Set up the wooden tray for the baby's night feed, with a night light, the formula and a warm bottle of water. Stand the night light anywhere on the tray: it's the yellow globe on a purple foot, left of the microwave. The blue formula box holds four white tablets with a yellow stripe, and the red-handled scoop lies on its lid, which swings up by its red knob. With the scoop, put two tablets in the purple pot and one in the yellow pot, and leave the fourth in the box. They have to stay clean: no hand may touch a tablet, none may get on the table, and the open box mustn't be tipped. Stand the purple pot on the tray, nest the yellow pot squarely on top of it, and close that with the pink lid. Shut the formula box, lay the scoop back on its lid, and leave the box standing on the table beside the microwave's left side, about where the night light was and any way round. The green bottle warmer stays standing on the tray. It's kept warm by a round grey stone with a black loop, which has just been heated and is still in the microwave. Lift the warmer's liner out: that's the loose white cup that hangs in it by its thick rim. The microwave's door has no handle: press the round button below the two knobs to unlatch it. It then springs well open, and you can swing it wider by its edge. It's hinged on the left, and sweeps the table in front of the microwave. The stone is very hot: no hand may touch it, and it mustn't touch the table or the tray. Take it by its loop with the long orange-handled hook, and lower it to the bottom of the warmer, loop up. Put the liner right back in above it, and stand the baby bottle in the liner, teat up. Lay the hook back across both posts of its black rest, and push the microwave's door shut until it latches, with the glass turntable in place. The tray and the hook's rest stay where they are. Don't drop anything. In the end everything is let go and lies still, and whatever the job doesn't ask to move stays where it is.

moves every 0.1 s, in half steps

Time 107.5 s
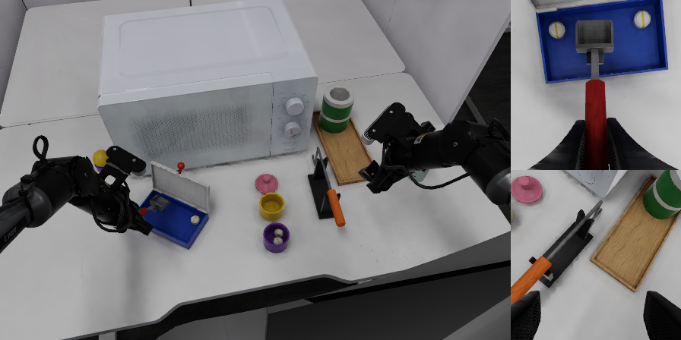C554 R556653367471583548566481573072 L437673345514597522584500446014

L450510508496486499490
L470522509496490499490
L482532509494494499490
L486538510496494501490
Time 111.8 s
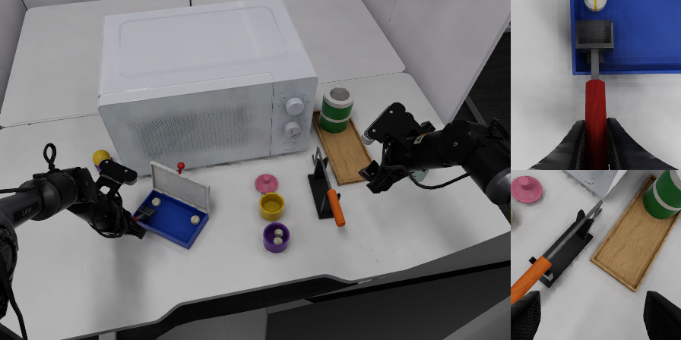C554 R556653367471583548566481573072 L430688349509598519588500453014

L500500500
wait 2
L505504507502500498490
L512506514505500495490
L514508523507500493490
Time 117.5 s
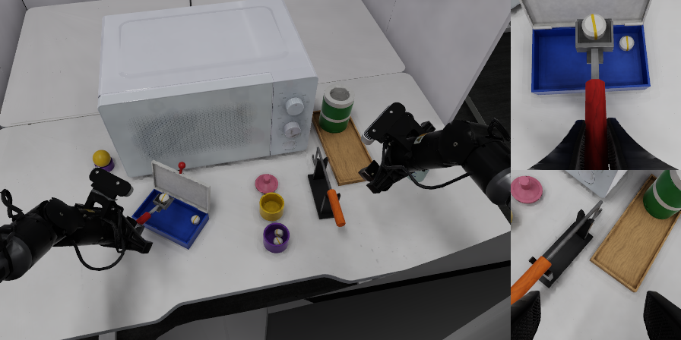C554 R556653367471583548566481573072 L442673342528586543586498448014

L552502481
L553498489504504503490
L563498491506506503490
L575498491506506501490
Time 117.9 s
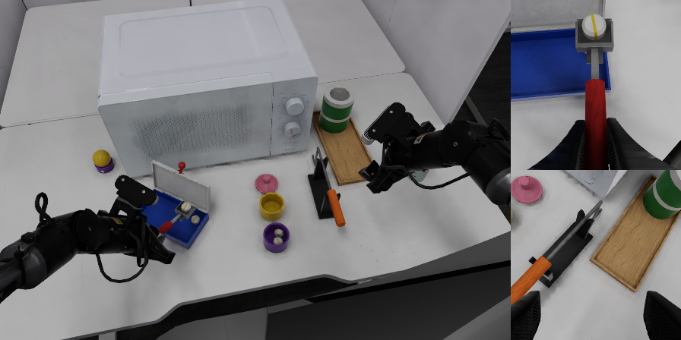C554 R556653367471583548566481573072 L455674337530586540583498444014

L579498500506506501490
L582496508506506499490
L580494516506506499490
L582492528509508497490
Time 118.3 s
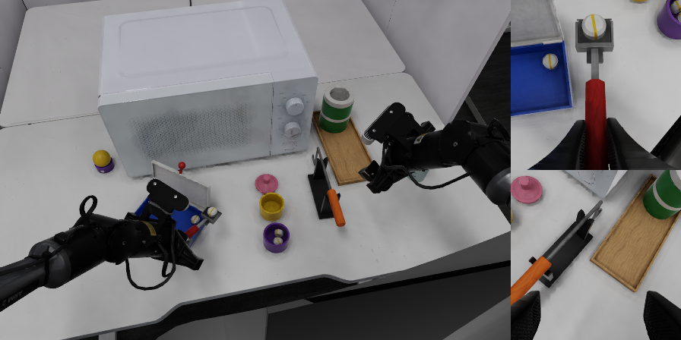C554 R556653367471583548566481573072 L466674336531587539581498441014

L585492537509510497490
L577492538509510497490
L578494540507508497490
L578494542507510497490
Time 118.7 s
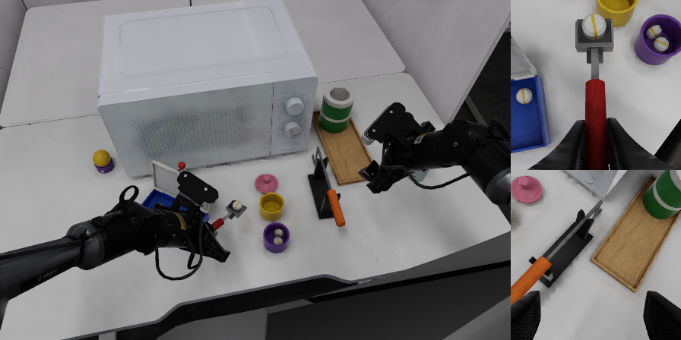C554 R556653367471583548566481573072 L479674340533586538577498437014

L576494540507510497490
L552494529506506499490
L539508523506504499490
L531518522504504501490
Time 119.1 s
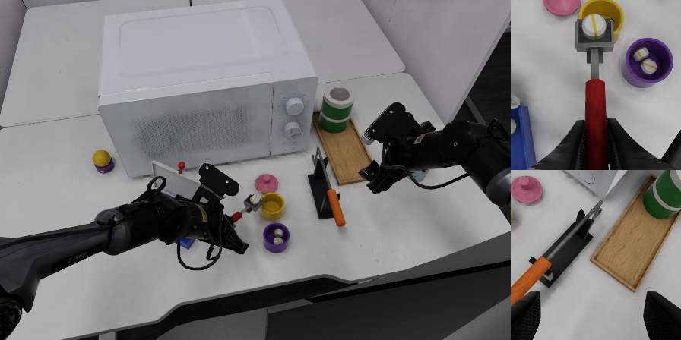C554 R556653367471583548566481573072 L487675344534586537576498435014

L531524522
L531518522504504499490
L527510519506504499490
L522508516506504499490
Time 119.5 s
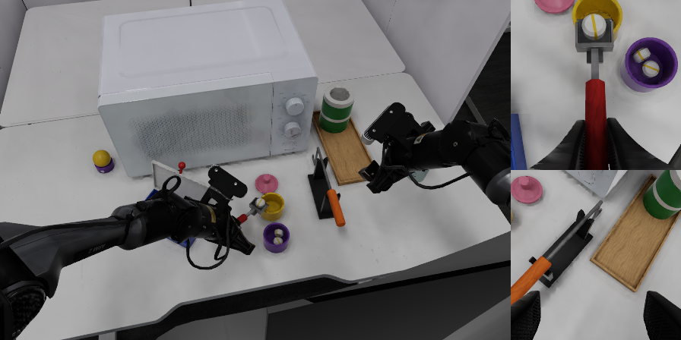C554 R556653367471583548566481573072 L489679345533587536575499434014

L518508513
L516510513
L516512513504502499490
L514514513
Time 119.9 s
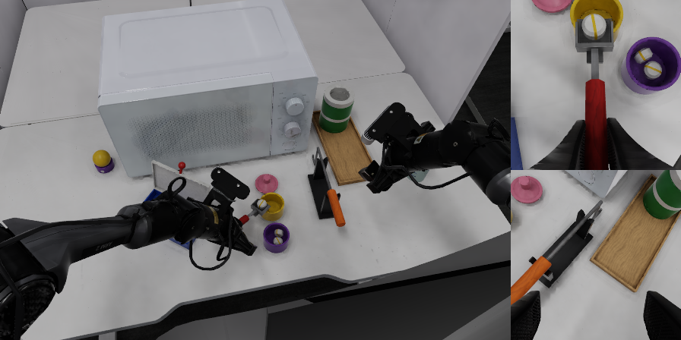C554 R556653367471583548566481573072 L490681346533587536575499434014

L514508511
L514502511
L512498510505502497490
L512498510505502497490
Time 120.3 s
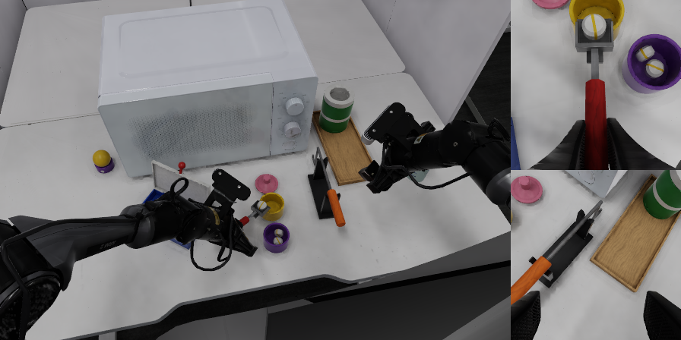C554 R556653367471583548566481573072 L490682346533588535575499434014

L512496510505502497490
L512496510505502497490
L512496512507502497490
L510496512507502497490
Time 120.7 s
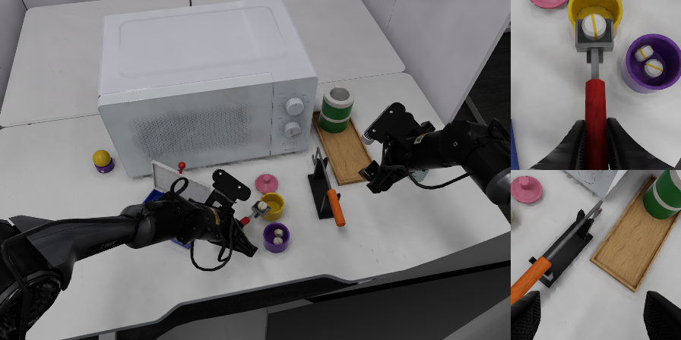C554 R556653367471583548566481573072 L490682346533588535575499433014

L510496512
L510498510
L510498510
L510498510
L508498510
L510498510
L510498510
L510498510
L508498510
L508498510
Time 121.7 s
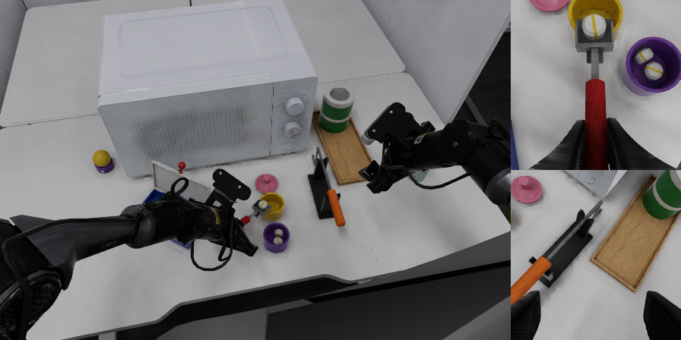C554 R556653367471583548566481573072 L490682346534587536575499433014

L509498508
L507498507
L507498507
L507498507
L507498507
L507498507
L507498507
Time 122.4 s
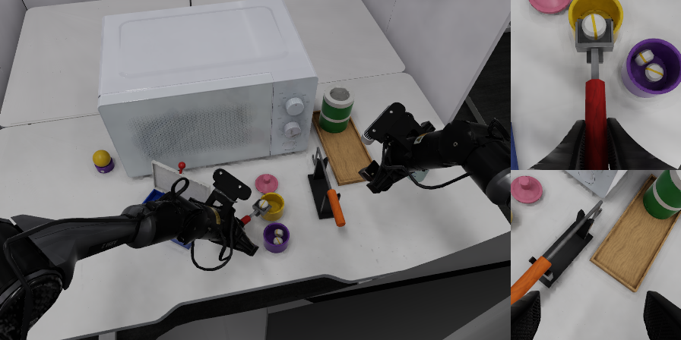C554 R556653367471583548566481573072 L490682347534587536575499433014

L507496505
L506496503
L504498501
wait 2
L506498503493500507490
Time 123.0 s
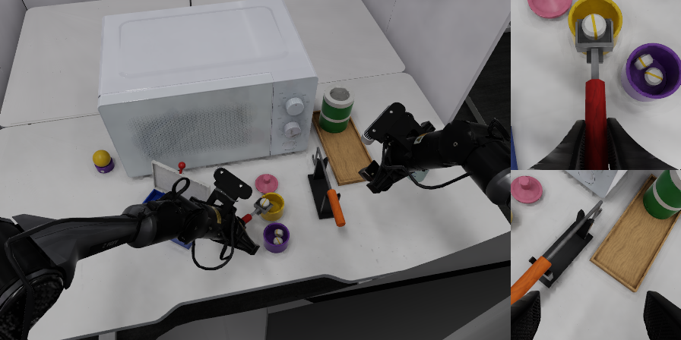C554 R556653367471583548566481573072 L491682348534586537574499433014

L509498508487502514490
L507494507478500521490
L504494503474500524490
L500492500471498525490
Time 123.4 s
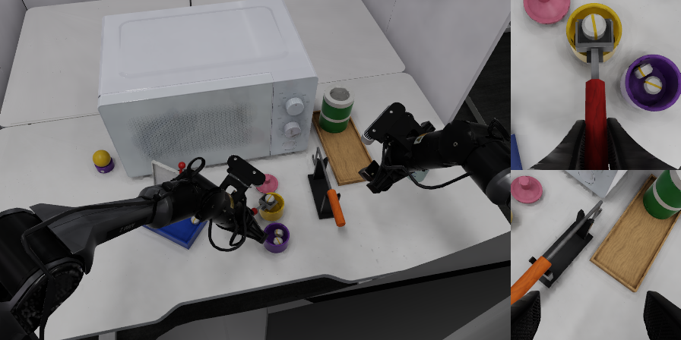C554 R556653367471583548566481573072 L494680350527592529574500432014

L498490498471498525490
L498488498471498525490
L498486498471498525490
L497486495472498523490
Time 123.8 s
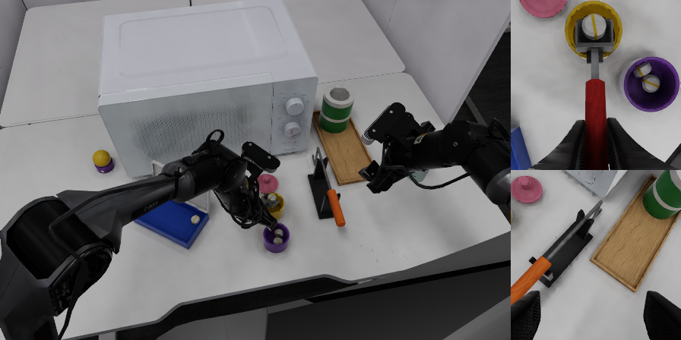C554 R556653367471583548566481573072 L496677352516597516574499432014

L495488493474498522490
L492494490481498515490
L490500488488498510490
L490502488493498507490
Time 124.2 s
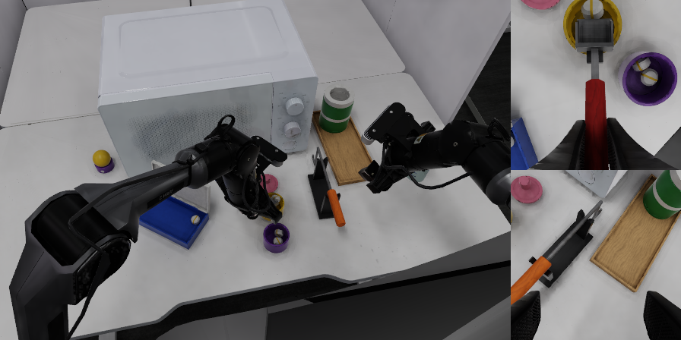C554 R556653367471583548566481573072 L496676352509599508574499433014

L492502490495498503490
L492500490
L492502490
L492502490
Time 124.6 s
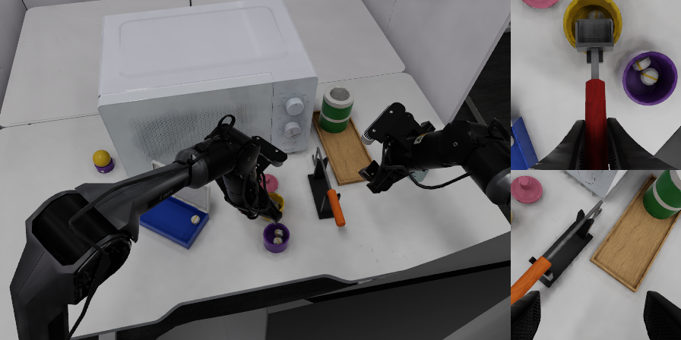C554 R556653367471583548566481573072 L496676352509599508574498433014

L492502490
L491502492
L491502492
L492500490
L491502492
L491502492
L491502492
L491502492
L491500492
L491500492
L495500495
L495500495
L496498497
L496498497
L496498497
L496498497
L496498497
L496498497
L496498497
L496498497
R483506503500496498494 L490492490507500495490
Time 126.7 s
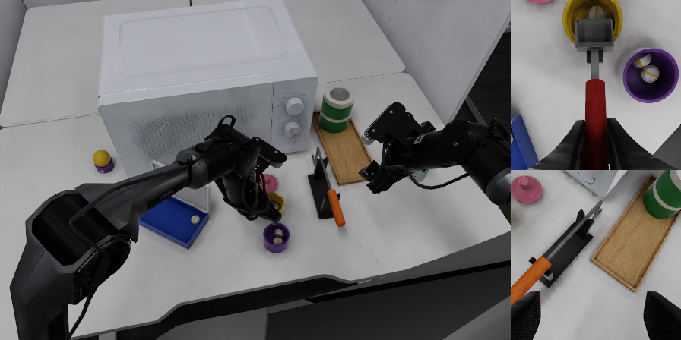C554 R555653367471583548566481573071 L495677351508599507574498433014

R467510504501490496494 L483484483514500488490
R445518511503484492488 L475474477521498481490
R432526515504480489488 L473464481529498475490
R443522514504484490488 L480468488526498478490
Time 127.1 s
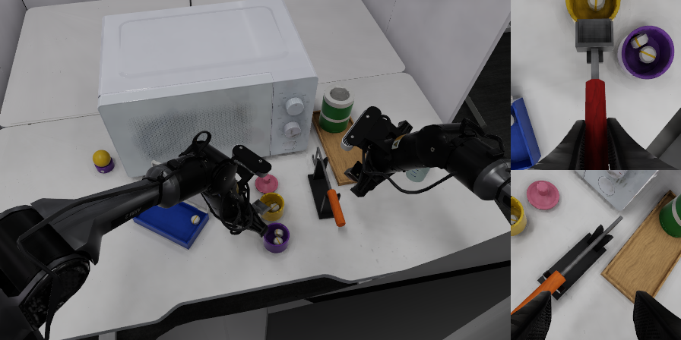C554 R546656368470584546557477579055 L490673346516597516574499433014

R442520516503484492488 L464464496521494483490
R438518518504482490488 L447460499516488489490
R434520517506482491488 L435458499514486492490
R434520517506480491488 L429460500511486494490
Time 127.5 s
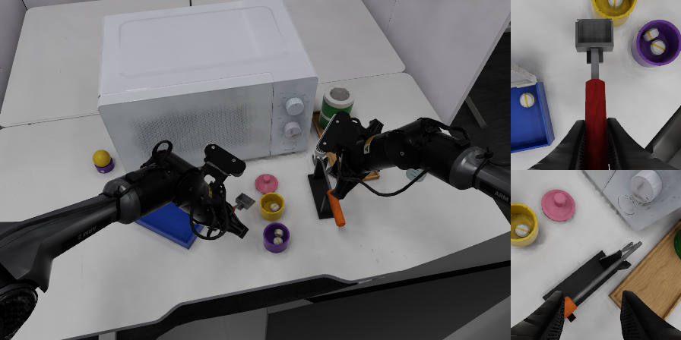C554 R538659370470585544548474584039 L483668344520595524577499437014

R432520517506480491488 L425462499511486494490
R430520516506480491488 L423464499511486496490
R430522516506480491488 L421472497511486496490
R430522516506480491488 L417478496509484497490
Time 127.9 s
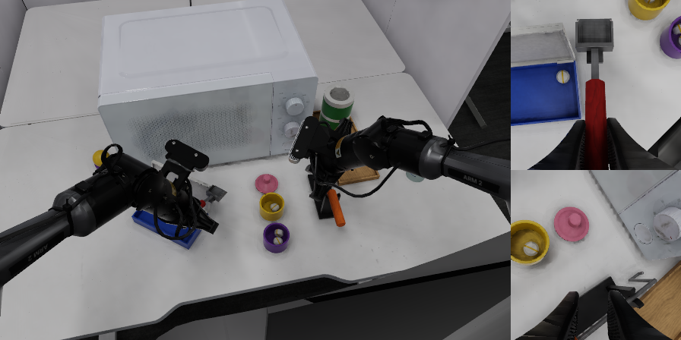C554 R525663372469585542535469588018 L467662343519593531584501445014

R430522516506480491489 L418484494509484497490
R428522516504480490491 L418488494509484497490
R428522516504478490493 L418492494509486495490
R429522514504478490495 L420494494509486495490
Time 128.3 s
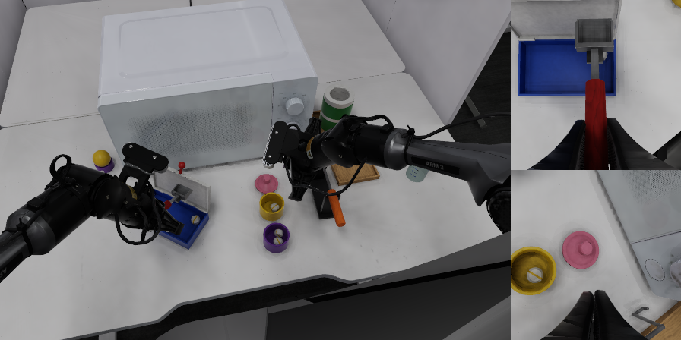C554 R514666375469586540522466591001 L452661341516592535589502454014

R429522514506478489500 L421494497511486496490
R429522514506478489500 L419494496511484496490
R431522512506478489500 L419494498511484494490
R431524512504478489500 L419496498511484494490
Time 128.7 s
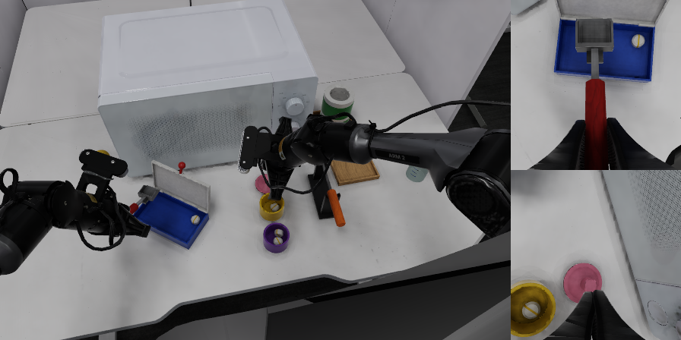C554 R502670377469587539510462592000 L438661339514591540593501463014

R433526513504476489500 L419498498511486496490
R435526511504476487500 L421498498513486496490
R435526509504478487500 L419502498513486498490
R434526509504478487500 L419506498513486498490
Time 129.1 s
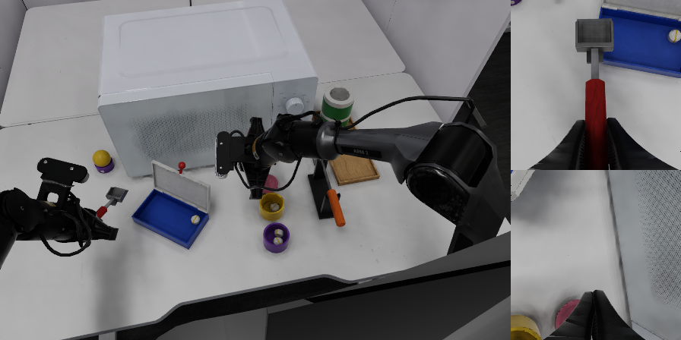C554 R491673379469587537497460591000 L425662338513589544596501471014

R435528509504478487500 L419508498513484498490
R442526508502478486500 L425510499511486498490
R452524506502480486500 L435510501511488498490
R461520503502484490500 L445512503508490499490
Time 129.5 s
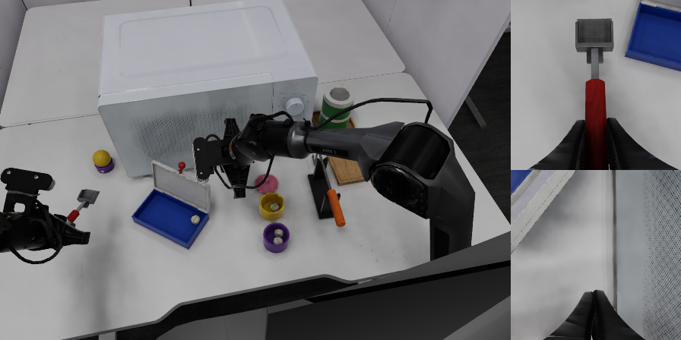C554 R480677381470588536482458589000 L412663336510587549598501479014

R467518500499488492500 L455512502506492499490
R474516499499492494500 L463512504504492499490
R482512499499494494500 L473508503504494499490
R484512497499494496500 L477508504504496499490
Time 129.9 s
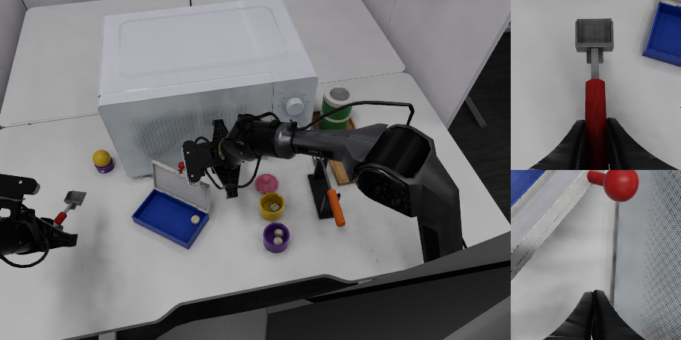C554 R475679382470589535477457587000 L406665336508586551598501483014

R486510500499494496500 L481506503
R484510499499494496500 L481508503502496498490
R484512497499494496500 L481508503502494498490
R484512497499496496500 L481508503502494498490
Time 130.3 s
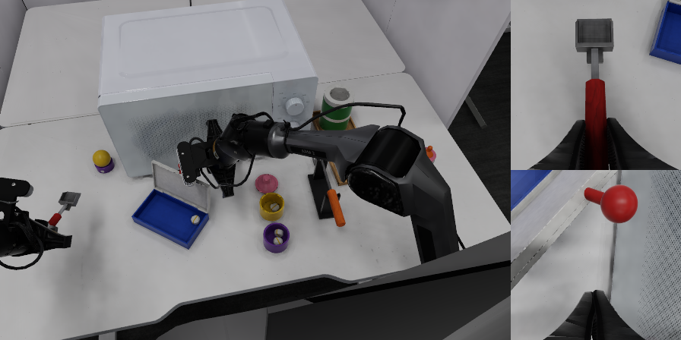C554 R473680383470589535473457586000 L404666336508585552599501484014

R487510496499496496500 L483506503
R492508497 L489504504
R499506496 L493504505
R501506496 L495502505
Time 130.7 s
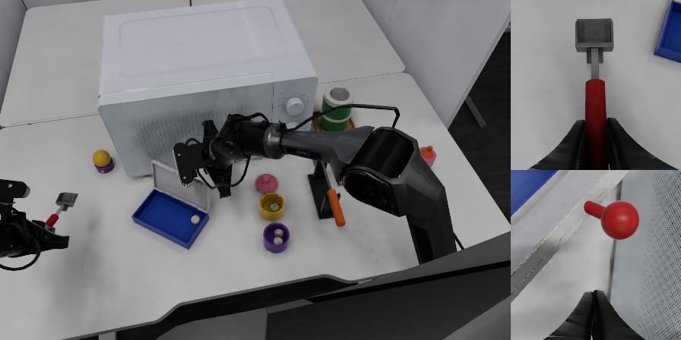C554 R471680383470589535472457586000 L402666336508585552599501485014

R501506496 L495502505
R501506496 L495502505
R501506496 L495502505
R501506496 L495502505
R501506496 L495502503
R501504496
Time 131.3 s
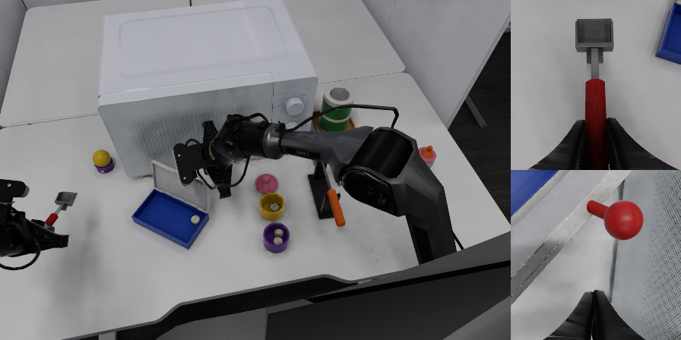C554 R471681383471589534472458586000 L402666336507585553599500486014

R500502498
hold
hold
R495504485
R489508472498502498500
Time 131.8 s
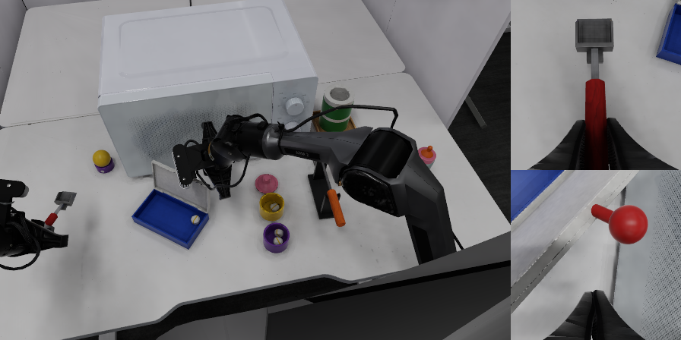C554 R470681381471590534471458586000 L402666336507585553599500486014

R480502452
R476498441
R474492437
R473488434
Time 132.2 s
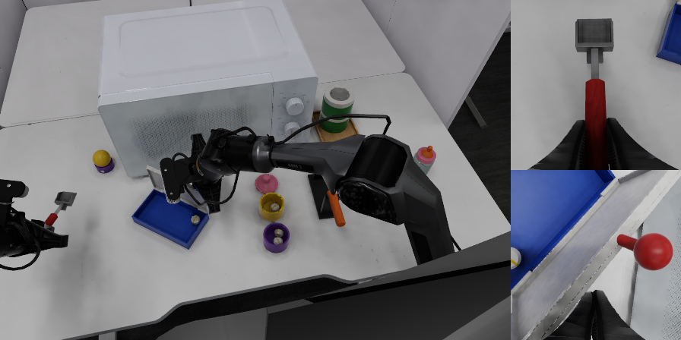C554 R466681372472590533471459587000 L402666336507585553599500486014

R471492434500504500500
R471496436
R470506440
R469518442
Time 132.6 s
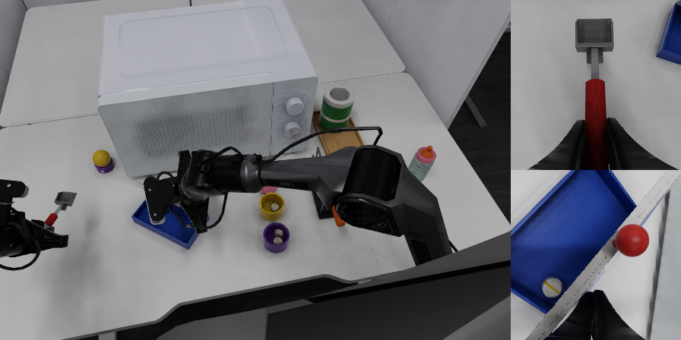C554 R461681361472590533472459587000 L402666336507585553599500486014

R472536449
R476546453
R482550464
R484552475
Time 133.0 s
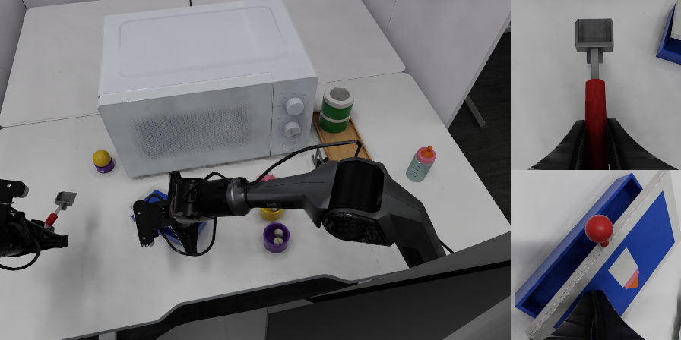C554 R457686354473590534473459587000 L402666336507585553599500486014

R493546484
R497540491
R501526496
R502516498
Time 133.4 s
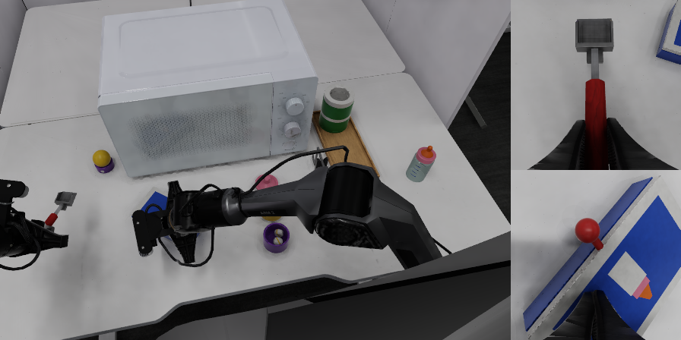C554 R455692352472590534473458587000 L402666336507585553599500486014

R504512499
R504512499
R505498497
R507486497
R507456497
R506424499
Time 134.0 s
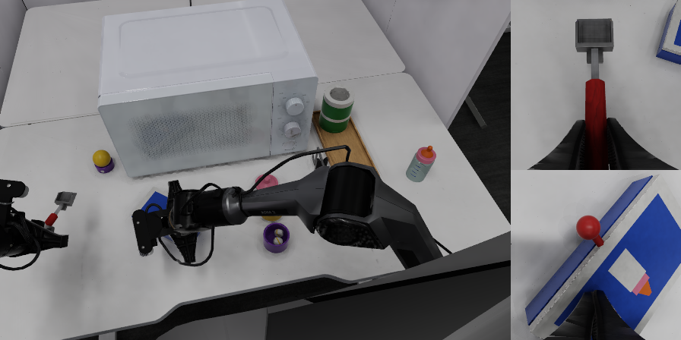C554 R456691352473590534473459587000 L402666336507585553599500486014

R504418501
R502428500
R502460500
R502482500
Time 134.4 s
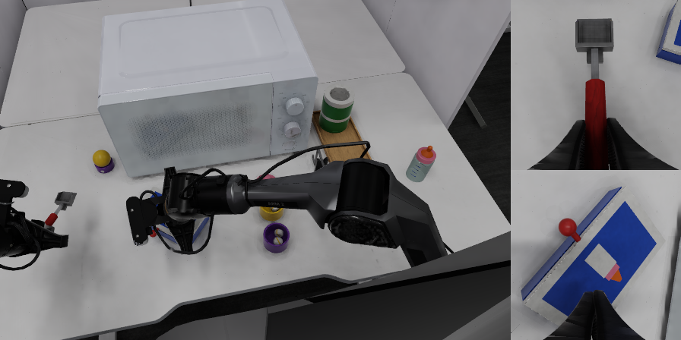C554 R456680352473590534473459587000 L402666336507585553599500486014

R502490500
R502490500
R500490500
R500490500
R500490500
R500492500
R500490500
R500490500
R500490502
R500492502
R500490502
R500490502
R500492500
R500492500
R500492500
R500492500
R500492502
R502492502
R502492502
R502492502
R500492502
R502494500
R502494500
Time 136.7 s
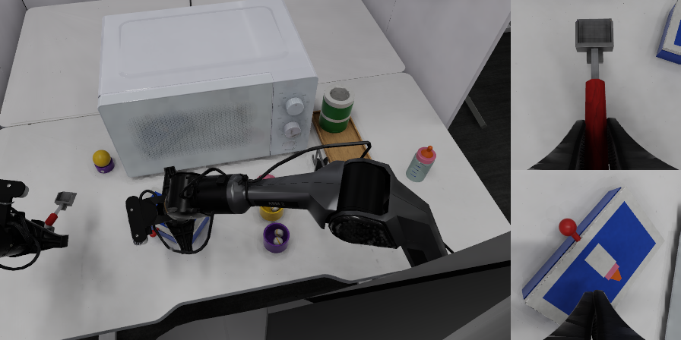C554 R456679352473590534473459587000 L402666336507585553599500486014

R502496502
R502496500
R502498500
hold
R517492497497506504500 L513502506500504500490
R532488491495514507500 L526504513498508500490
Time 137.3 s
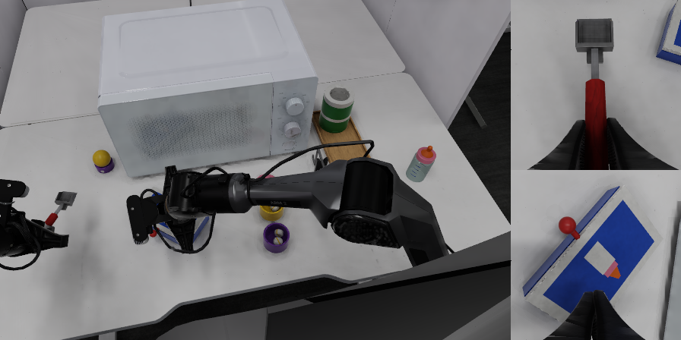C554 R457678351473590534474459588000 L402666337508585553599500485014

R549484484492524511500 L551508523498516502490
R558484480491530515500 L568512530496520501490
R552484481491528515500 L566514530496520501490
R552484483491528515500 L566516530494520501490
